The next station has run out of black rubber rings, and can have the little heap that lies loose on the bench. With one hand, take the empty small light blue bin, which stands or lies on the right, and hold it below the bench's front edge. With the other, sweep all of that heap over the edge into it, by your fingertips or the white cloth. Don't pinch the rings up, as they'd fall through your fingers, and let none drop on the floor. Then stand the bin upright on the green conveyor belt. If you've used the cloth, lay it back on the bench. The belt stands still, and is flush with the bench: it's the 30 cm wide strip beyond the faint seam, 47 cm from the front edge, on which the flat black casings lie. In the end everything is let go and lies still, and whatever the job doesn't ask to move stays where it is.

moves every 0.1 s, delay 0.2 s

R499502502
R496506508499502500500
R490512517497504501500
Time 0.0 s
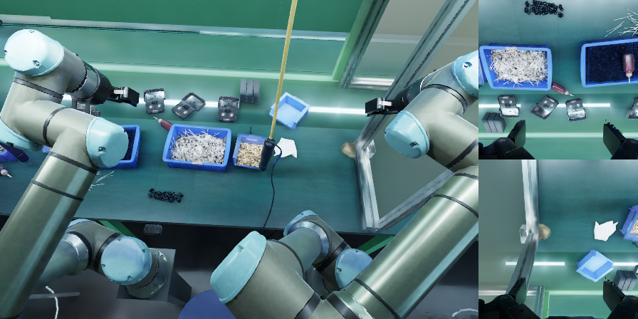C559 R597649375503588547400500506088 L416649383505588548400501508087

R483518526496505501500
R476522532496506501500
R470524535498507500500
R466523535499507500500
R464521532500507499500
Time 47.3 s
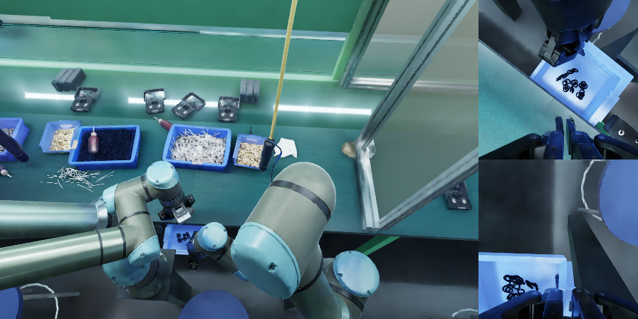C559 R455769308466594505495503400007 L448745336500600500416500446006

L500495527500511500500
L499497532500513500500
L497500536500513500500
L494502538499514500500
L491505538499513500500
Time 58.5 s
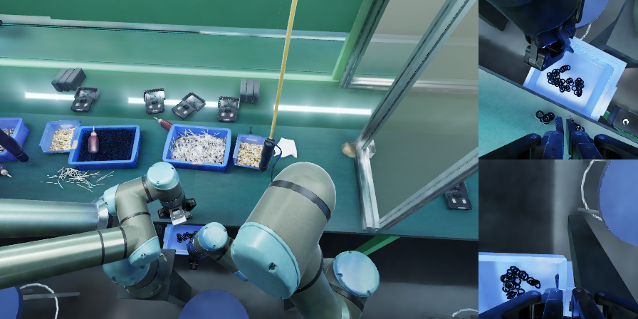C559 R455769308466594505495503400007 L447746336500600499407500462006

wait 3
L498500502501499500500
L493499509501496500500
L485499518500492500500
L476499527500488500500
L469500531500485500500
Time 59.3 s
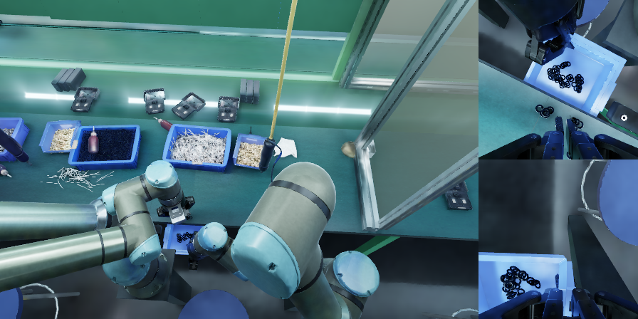C559 R455769308466594505495503400007 L445745339500600500409500458006

L463501533500484500500
L459503531500484500500
L459505527500486500500
L464505520500488500500
L475504512500492500500
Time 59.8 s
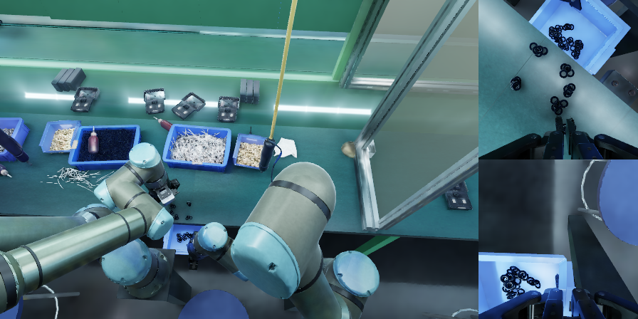C559 R455769308466594505495503400007 L429746353500600500422500438006

L489501505500497500500
L498500502
hold
hold
hold
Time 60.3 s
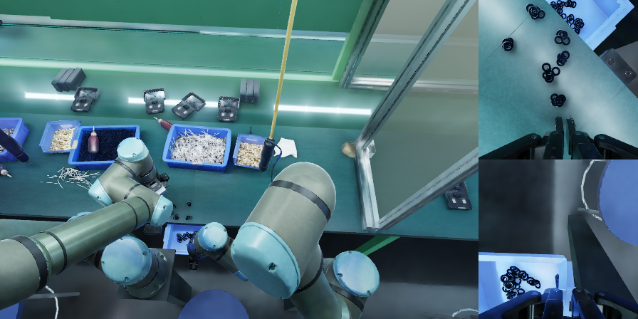C559 R455769308466594505495503400007 L423747356499600500426499433006

hold
L499505498500496499500
L499510495500493499500
L498516492500491500500
L499511494500494501500
L503506493
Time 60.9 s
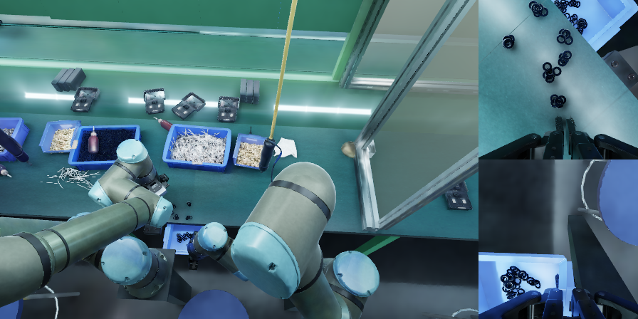C559 R455769308466594505495503400007 L423750355500600500430500428006

L509501491
L512500488
L512500488
L512500489
L512501488
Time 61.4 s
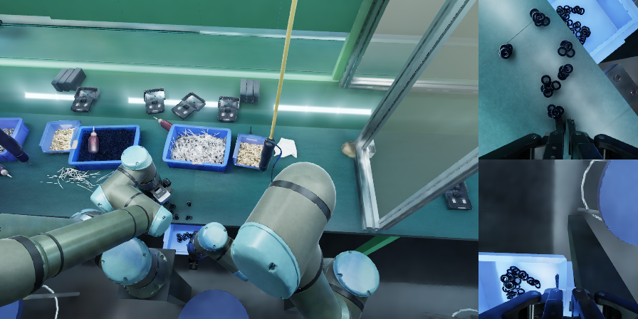C559 R455769308466594505495503400007 L426751351500600500432500426006

L512501488
L511501488
L511501489
L512500489
L512500488
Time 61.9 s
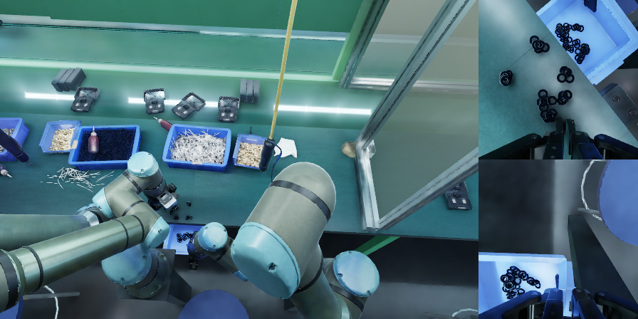C559 R455769308466594505495503400007 L432751346500600500432500426006

L512500488
L511501488
L512501489
L510501490
L509501492500507500500
